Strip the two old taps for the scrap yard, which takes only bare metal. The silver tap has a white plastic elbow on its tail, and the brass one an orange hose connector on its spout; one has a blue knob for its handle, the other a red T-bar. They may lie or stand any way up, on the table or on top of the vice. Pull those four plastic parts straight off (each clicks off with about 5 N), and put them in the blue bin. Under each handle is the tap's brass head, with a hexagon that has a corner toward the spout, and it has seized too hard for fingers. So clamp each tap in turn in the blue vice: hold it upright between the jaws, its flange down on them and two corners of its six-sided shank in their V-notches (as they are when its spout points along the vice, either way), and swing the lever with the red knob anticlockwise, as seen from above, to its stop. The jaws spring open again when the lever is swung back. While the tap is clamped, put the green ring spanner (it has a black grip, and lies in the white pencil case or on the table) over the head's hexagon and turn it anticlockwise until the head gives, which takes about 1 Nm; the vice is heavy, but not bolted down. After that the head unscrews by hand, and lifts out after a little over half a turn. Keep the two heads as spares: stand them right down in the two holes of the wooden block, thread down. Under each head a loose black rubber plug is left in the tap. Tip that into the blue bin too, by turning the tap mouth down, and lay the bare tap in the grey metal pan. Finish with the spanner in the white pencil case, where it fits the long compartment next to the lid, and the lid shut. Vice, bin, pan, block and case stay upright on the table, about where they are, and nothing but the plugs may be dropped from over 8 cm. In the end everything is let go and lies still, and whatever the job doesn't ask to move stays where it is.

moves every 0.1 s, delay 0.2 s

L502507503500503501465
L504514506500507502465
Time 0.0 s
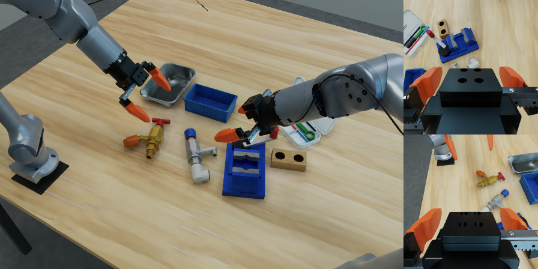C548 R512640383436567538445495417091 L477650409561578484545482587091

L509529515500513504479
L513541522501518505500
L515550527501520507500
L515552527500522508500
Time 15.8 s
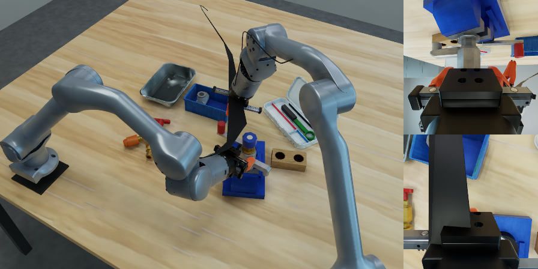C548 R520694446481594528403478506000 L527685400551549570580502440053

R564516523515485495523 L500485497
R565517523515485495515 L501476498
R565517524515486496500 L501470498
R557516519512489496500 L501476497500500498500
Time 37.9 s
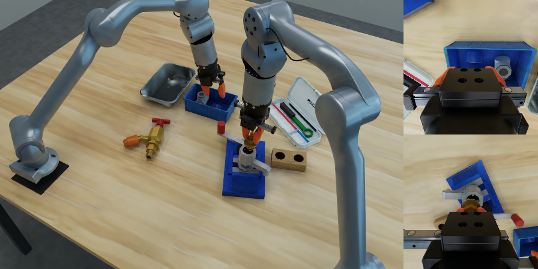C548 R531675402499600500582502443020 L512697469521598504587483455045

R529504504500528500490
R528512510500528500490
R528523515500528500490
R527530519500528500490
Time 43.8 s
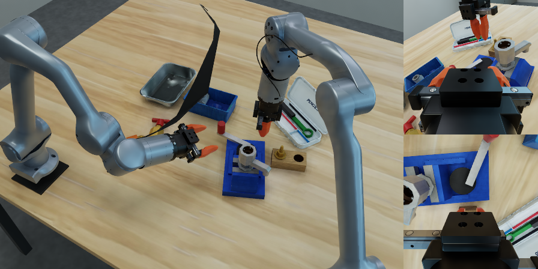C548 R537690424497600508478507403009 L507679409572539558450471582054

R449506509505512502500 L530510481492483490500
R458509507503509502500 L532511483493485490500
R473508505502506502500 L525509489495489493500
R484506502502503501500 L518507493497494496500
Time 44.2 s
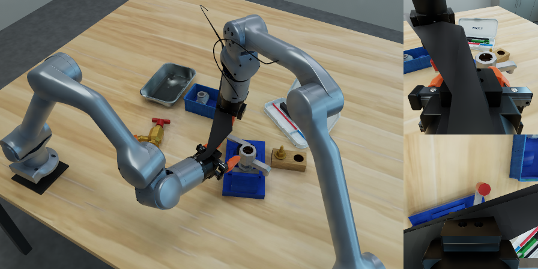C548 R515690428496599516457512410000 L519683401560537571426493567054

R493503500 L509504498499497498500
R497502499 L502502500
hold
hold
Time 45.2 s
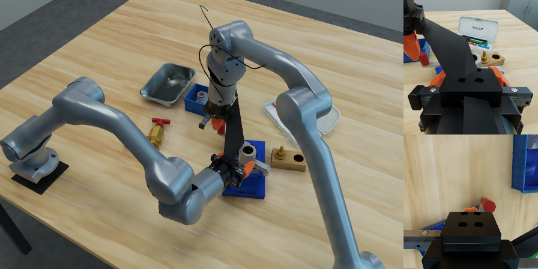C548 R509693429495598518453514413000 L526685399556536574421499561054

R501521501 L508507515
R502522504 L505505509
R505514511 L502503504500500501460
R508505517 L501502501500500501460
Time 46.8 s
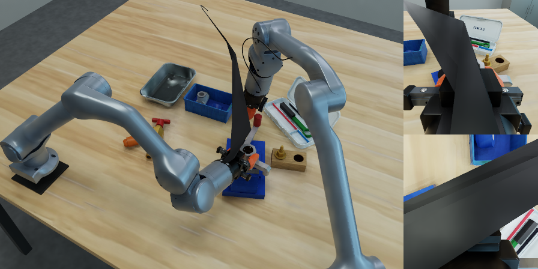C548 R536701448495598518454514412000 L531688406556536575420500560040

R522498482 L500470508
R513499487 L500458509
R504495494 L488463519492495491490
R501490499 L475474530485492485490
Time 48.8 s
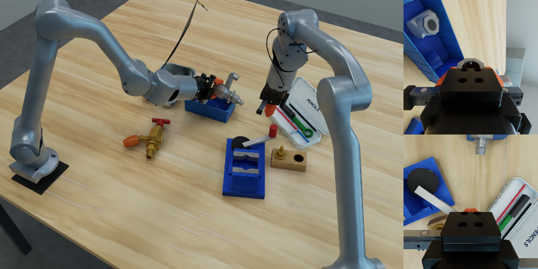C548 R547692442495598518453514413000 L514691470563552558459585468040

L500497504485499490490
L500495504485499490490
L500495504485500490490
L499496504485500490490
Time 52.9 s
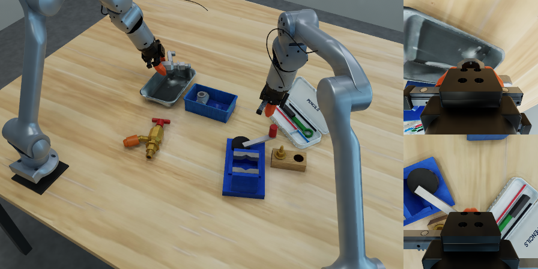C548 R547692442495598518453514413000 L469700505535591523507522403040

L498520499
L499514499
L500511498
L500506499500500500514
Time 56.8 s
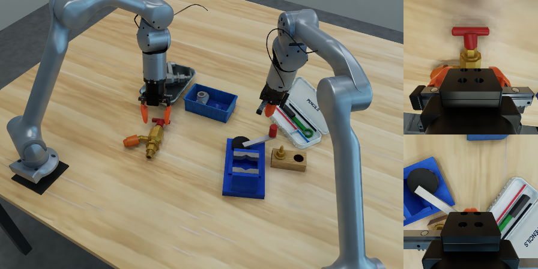C548 R547692442495598518453514413000 L466703445497593464401503517056

hold
R502495496500500502500 L499507497
R503490491500501504500 L499514495
R508487478500503509500 L498520492
R510488466501504514500 L498524490
R513498466501504513500 L498519492499500499500
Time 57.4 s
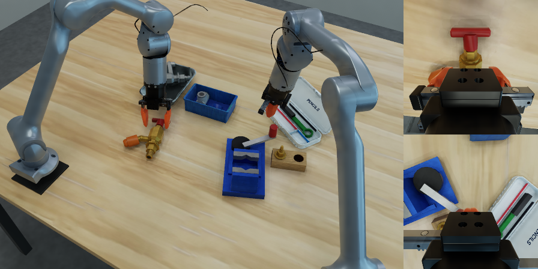C548 R547690439490598518452511413000 L466707444497593464402503517056

R512508470500504511500 L499511494
R508510480500503507500 L499505498500500500460
R506508489500502503500 L500501499500500500460
R502504496 L500500500500500500460
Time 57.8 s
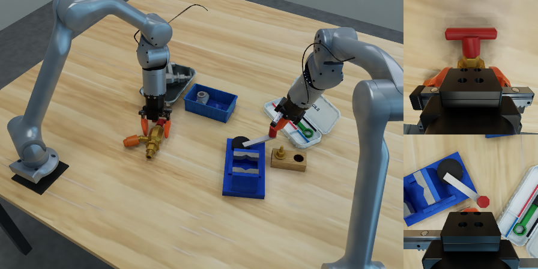C548 R550691426473594519446502416000 L466714442498593464402504517048

L500500500500500500460
L500496500500500500460
L500492499500500500460
L502482500
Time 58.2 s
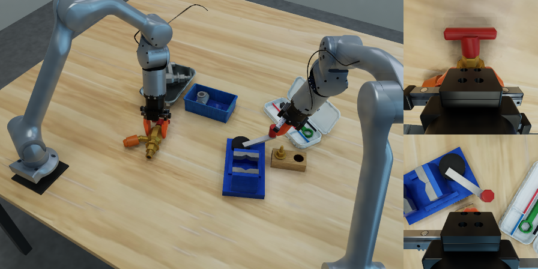C548 R551693424472594519445501416000 L465714442497593464402504517040

L503475500
L517467494510502495490
L529461488518504492490
L538459481522507489490
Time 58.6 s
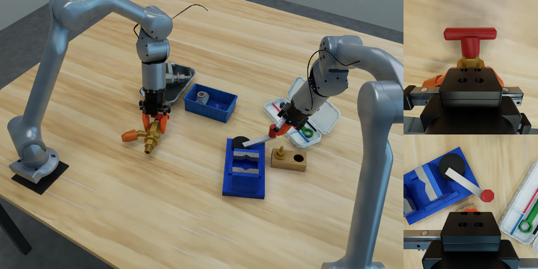C548 R551693424472594519445501416000 L466707441497594466402503517040

L540462480524507488490
L541465477524508488490
L542468476524508489490
L542472476523507489490
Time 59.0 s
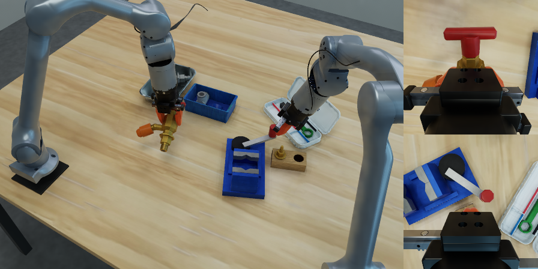C548 R551692425472594520445501416000 L481692435508600499404508527040

L542474476523507488490
L541478476523508489490
L541480475523508489490
L541484475524507489490
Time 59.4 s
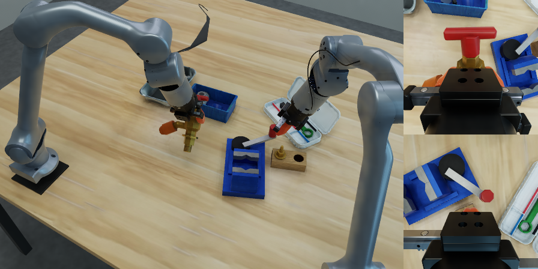C548 R551692425472594520445501416000 L497681427524591533409510539040

L541487475524507490490
L540491475523507490490
L540493476523506489490
L536498478522506490490
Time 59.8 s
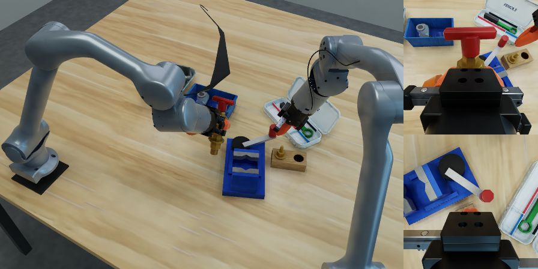C548 R551692425472594520445501416000 L514675418541568560414506551040

L533503480520506492490
L521504487513503495490
L512504492508502496490
L507499497504501497490
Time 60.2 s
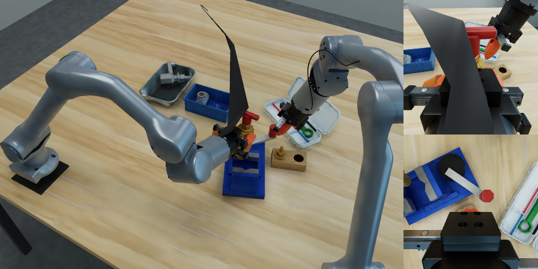C548 R551692425472594520445501416000 L528676410554542573420500559040

L501498499
L501495500
L502495500
L501495500
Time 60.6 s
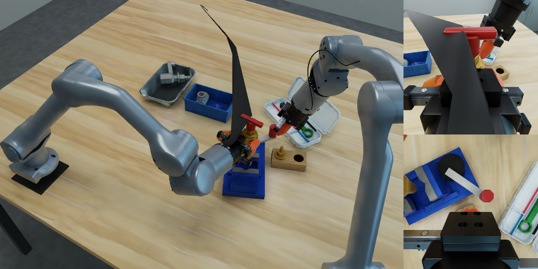C548 R551692425472594520445501416000 L531677409556537575420498561040

L501495500
L501496500
L501497500
hold
hold
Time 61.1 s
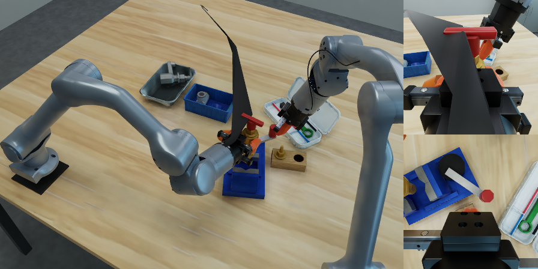C548 R551692425472594520445501416000 L531676409556536574420499560040

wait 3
L500506499
L499513498501500500490
R500509500 L498521496503500501490
R500518499 L498525495503501500490
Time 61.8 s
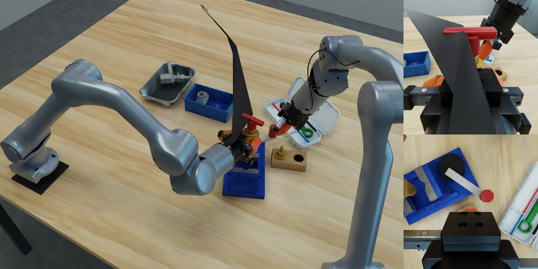C548 R551692425472594520445501416000 L531677408556536575420500560040

R500523504 L499523495
R499522512 L498519496
R495513522 L499513496
R492505530 L499510496
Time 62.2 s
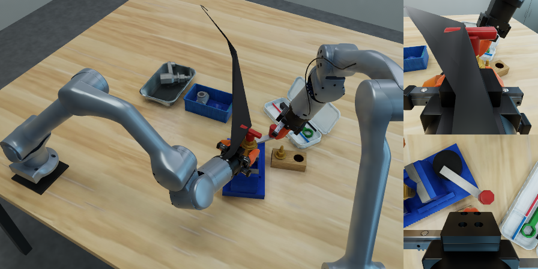C548 R551699427472594520445502416000 L531685407557533575421499561040

R486502533 L499506498
R482502532 L499503499
R476502527 L499502500
R472502524 L499502500
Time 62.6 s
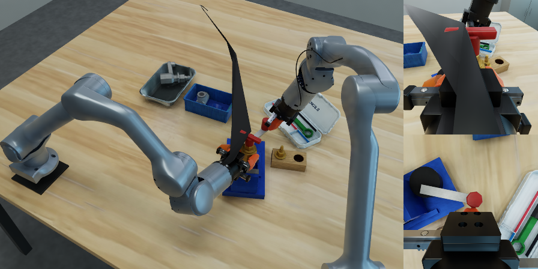C548 R547701439472594520445501417000 L531688406557534575421498561040

R467502516 L499502500501500501514
R464502511 L499502500501500501514
R467501504 L500503499500500501512
R471501500 L499504500
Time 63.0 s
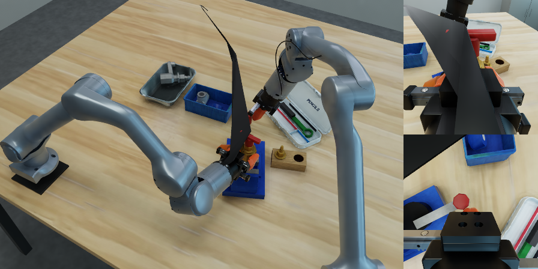C548 R536701448472594520444501417000 L531687406557533575420498561047

R477501497 L499504500
R481502496 L499503500
R483502495
R483502494
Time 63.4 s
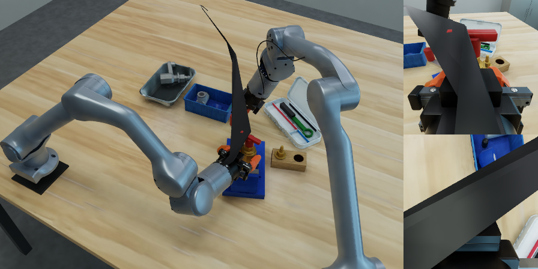C548 R526701448472594520445501417000 L530688406557533575420498561053

R483501492
R483501490
R481502488
R480502487
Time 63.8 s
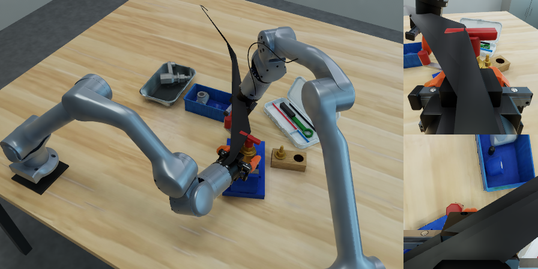C548 R521701447472594521444502417000 L530688406556534575420497561053

R482502488
R485502488
R490502491
R493502494
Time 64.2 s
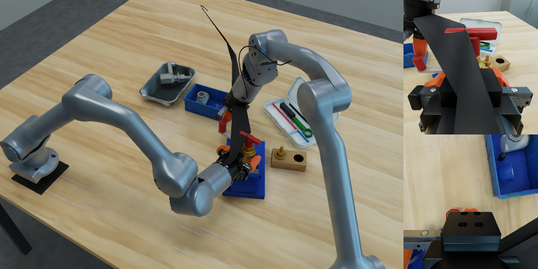C548 R516701444472594521444502417000 L530688406556534575420497561053

R495502495
R495502495
R495502496
R495502496
R495502495
R495502495
R501500499 L497498496
R506498502 L494496491
R508484504 L488492483
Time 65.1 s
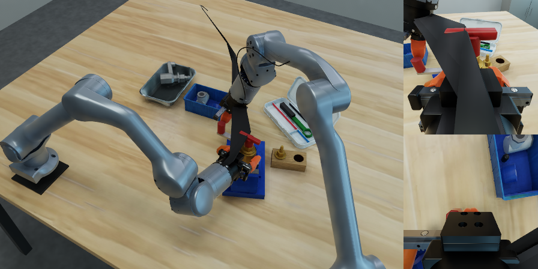C548 R515700443472594520445502417000 L530688406556534575420497561053

R508470505 L483489477
R510456490502501502500 L475492485502501510500
R513448473503501504500 L469496497503502519500
R516449459503502505538 L471497502502500518500
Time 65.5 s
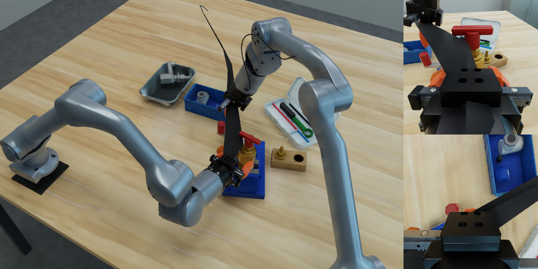C548 R518692443472594520445501416000 L523686399555535576421494560053

R518455453504503505538 L474498502501499516500
R519466446504503505526 L483499501501500511500
R519475441504502505507 L490498501501500506500
R517489444503502504500 L495499501500500503500
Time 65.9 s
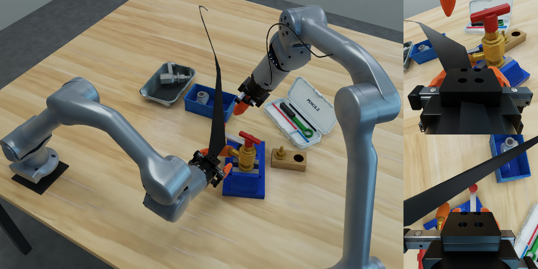C548 R524672426466591525443501418033 L511686399544546577425472560053

R514499451503502504500
R509504466501502503500
R506505480
R503504491
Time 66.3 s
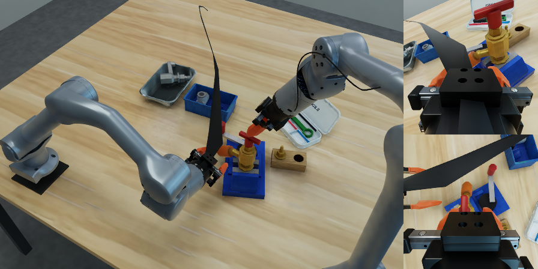C548 R530668405461587530441501419037 L510685400542548577427469560053

R501501497
hold
hold
R497506502 L501501502501504505492
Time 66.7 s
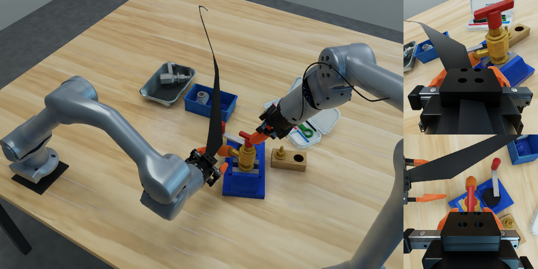C548 R532669401460587530440500420037 L510685400543548577427469560053

R495512503 L502502504502508509492
R493519504 L502502508502513514500
R491521505499500498500 L502503510503518518500
R493517503 L501502512503519519500
R495511501 L501504512504519520500
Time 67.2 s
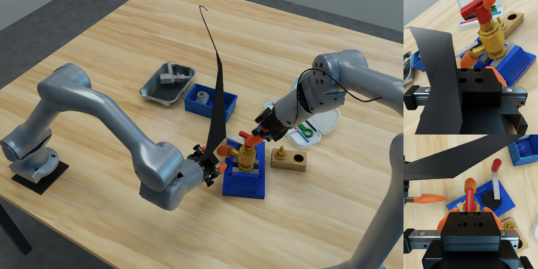C548 R529674403461587531440501420037 L511687401546553571445454570046

R498506500500500500463 L502503512504519520500
R500503499500500500463 L502504512503519520500
R500501499499500499478 L503503512503517519500
R500501500499500499479 L502503512503516518500
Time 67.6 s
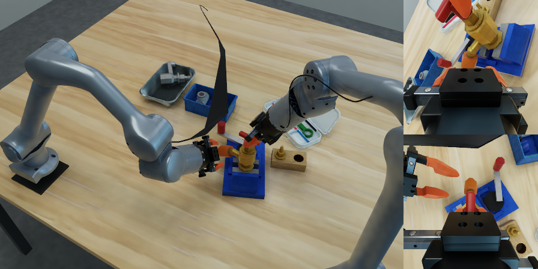C548 R528678404461587530440501420022 L512689405547565560486439578046

R500495500500500500479 L502502508502512512500
R500489500 L501501506501507507500
R499482501 L501500502500503503500
R499479502
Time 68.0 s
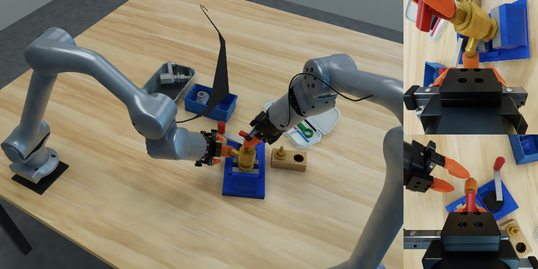C548 R528677404462587530440501420022 L513690409544573552518436575046

R494487519505493499490
R490497535510486498490
R488508547513483497490
R486513554515482497490
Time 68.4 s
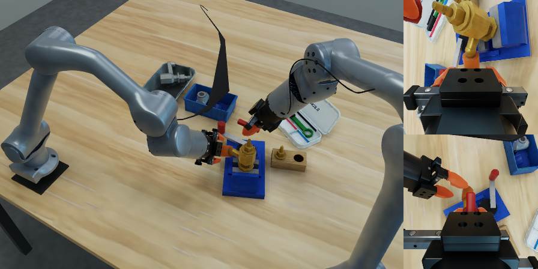C548 R526670409460586532447506416022 L513690410543574552520436575046

R486517554515482496490
R486519554515481495490
R486521554515482495490
R486523555516482494490
